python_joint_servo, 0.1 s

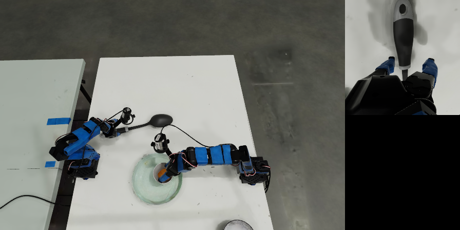R joints -1 23 -28 65 63, -32 2 111, -4 50 -86, 90 -36 -25, 49. L joints -56 -30 56 48 51, 147 228 44, 23 -17 -96, 95 25 19, 52. Camera -198 -32 844, 47 2 -88, 4 -100 -1
right.servo_j([-0.016, 0.404, -0.497, 1.140, 1.103])
right.gripper.move(0.049)
left.servo_j([-0.986, -0.525, 0.981, 0.830, 0.883])
left.gripper.move(0.052)

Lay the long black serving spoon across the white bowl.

right.servo_j([-0.010, 0.199, -0.341, 1.158, 1.069])
right.gripper.move(0.048)
left.servo_j([-0.992, -0.408, 1.026, 0.696, 0.886])
